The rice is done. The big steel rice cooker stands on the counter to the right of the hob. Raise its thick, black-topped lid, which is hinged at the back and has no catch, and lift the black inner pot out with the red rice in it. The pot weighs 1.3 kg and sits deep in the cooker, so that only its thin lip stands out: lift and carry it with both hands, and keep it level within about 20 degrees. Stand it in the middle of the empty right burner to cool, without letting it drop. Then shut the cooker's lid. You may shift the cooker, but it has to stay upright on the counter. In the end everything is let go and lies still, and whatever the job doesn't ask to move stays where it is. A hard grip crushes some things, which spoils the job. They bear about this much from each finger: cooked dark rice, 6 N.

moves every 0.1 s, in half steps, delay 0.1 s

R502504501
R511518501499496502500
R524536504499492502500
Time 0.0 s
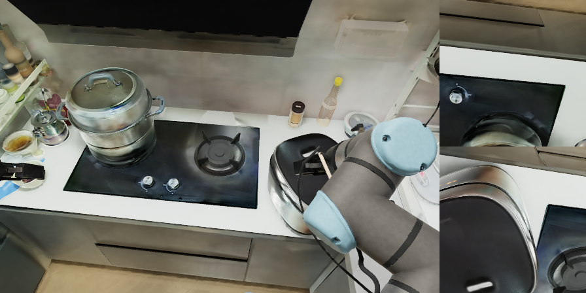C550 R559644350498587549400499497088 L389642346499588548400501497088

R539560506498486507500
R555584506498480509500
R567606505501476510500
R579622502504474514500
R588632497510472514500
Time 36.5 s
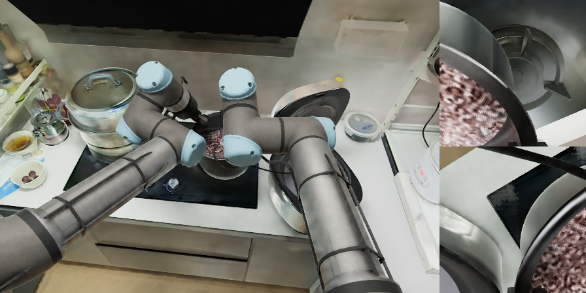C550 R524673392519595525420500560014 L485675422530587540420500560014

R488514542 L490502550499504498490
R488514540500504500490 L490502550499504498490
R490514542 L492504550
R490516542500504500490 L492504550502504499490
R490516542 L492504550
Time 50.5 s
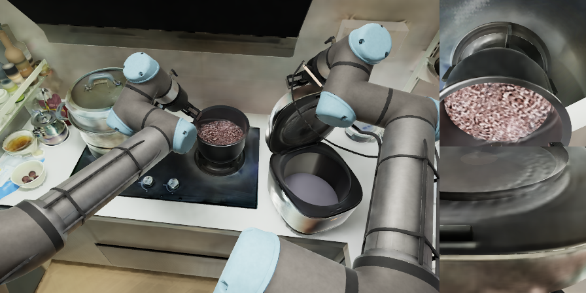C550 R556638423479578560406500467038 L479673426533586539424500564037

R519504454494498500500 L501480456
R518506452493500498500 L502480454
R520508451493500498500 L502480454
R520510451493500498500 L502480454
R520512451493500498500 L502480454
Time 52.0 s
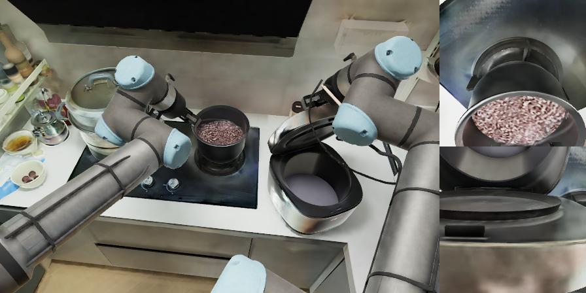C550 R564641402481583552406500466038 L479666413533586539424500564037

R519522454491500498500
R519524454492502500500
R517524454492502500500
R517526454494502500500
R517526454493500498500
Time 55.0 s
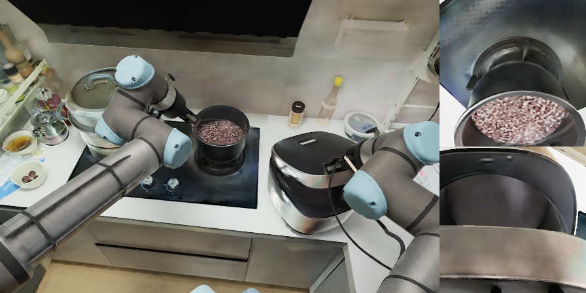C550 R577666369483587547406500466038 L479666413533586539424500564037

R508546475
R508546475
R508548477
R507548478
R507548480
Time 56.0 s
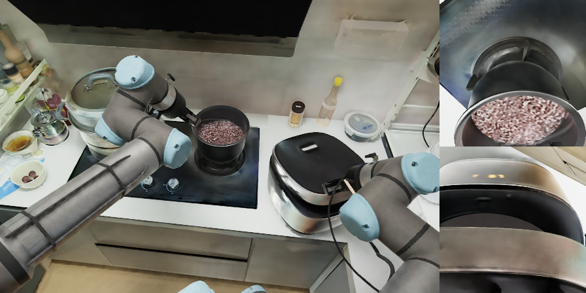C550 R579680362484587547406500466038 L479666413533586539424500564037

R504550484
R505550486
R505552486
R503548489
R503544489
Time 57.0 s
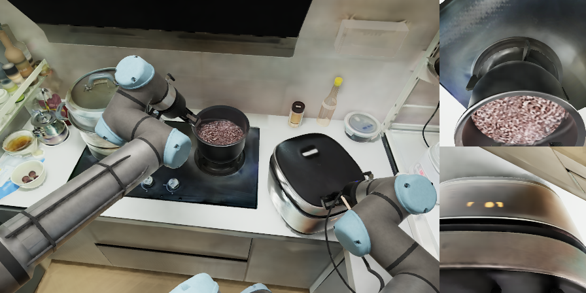C550 R580691359484587547406500466038 L479666413533586539424500564037

R499520496
R499516498
R499514498
R499510498
R499508498
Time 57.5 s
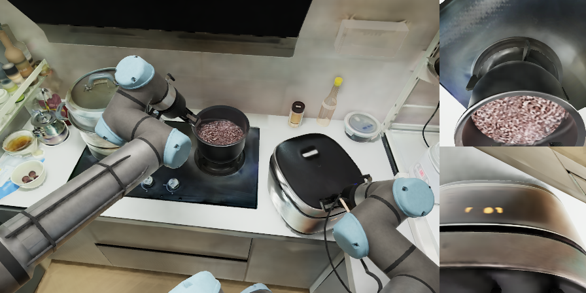C550 R580694359484587547406500466038 L479666413533586539424500564037

R499500498
R499492498
R499484496
R500476494
R502470493
R502470491
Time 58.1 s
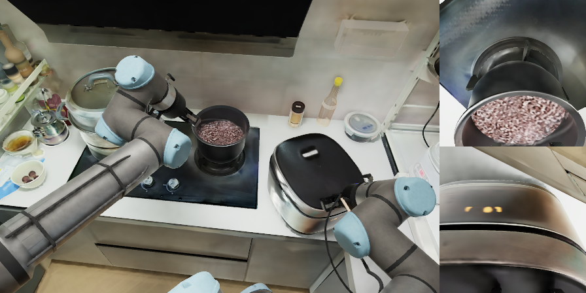C550 R580692358483587547406500466038 L479666413533586539424500564037

R502472491
R502474491
R502476493
R502478493
R503480495
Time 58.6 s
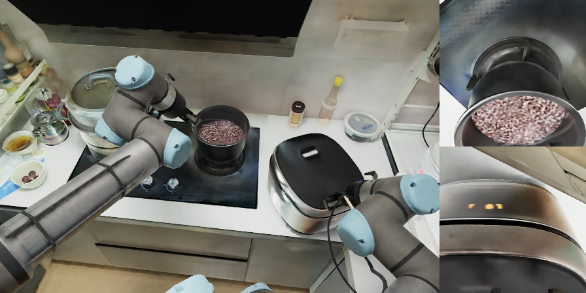C550 R581688357483587546406500466038 L479666413533586539424500564037

R503482495
R503484495
R501486496
R501488496
R501490496
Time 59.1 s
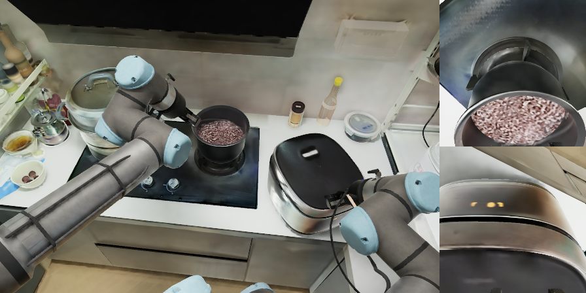C550 R581685356483587546406500466038 L479666413533586539424500564037

R501490496
R501492498
R501492498
R499492498
R499492498
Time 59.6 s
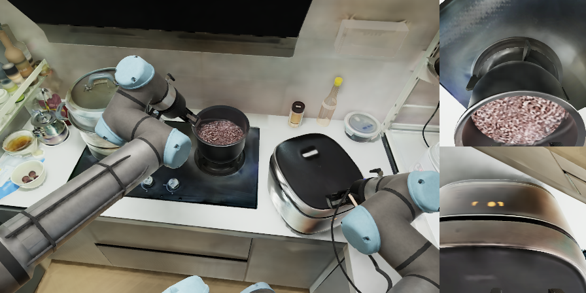C550 R581684356483587546406500466038 L479666413533586539424500564037

R499492498
R501492498
R501492498
R501494498
R501494498
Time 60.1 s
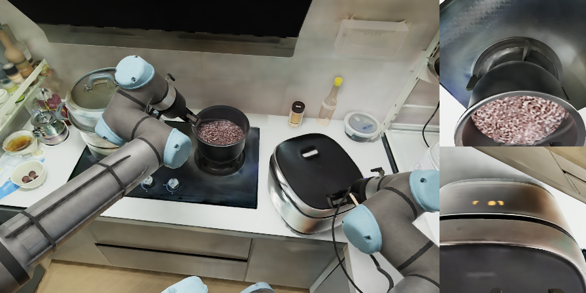C550 R581683356483587546406500466038 L479666413533586539424500564037

R499494498
R499496498
hold
hold
hold
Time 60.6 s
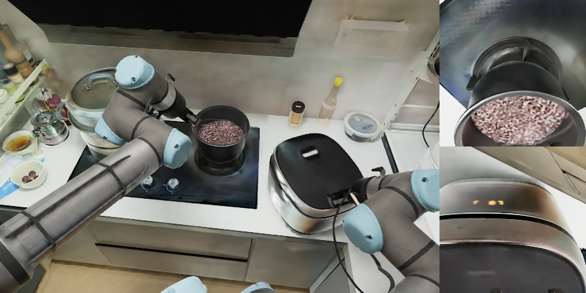C550 R581682355483587546406500466038 L479666413533586539424500564037

hold
hold
hold
hold
hold
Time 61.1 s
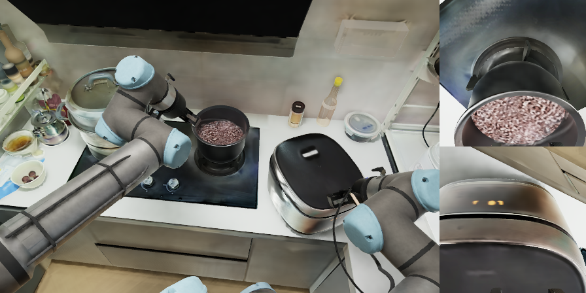C550 R581682355483587547406500466038 L479666413533586539424500564037

hold
hold
hold
hold
hold
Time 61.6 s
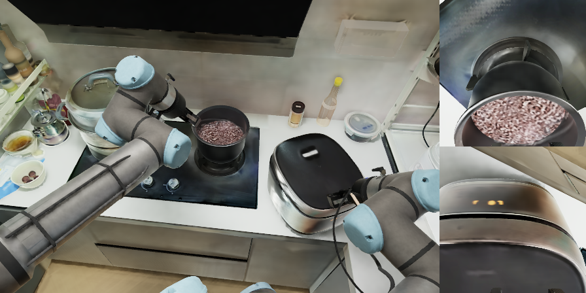C550 R581682355483587547406500466038 L479666413533586539424500564037

done
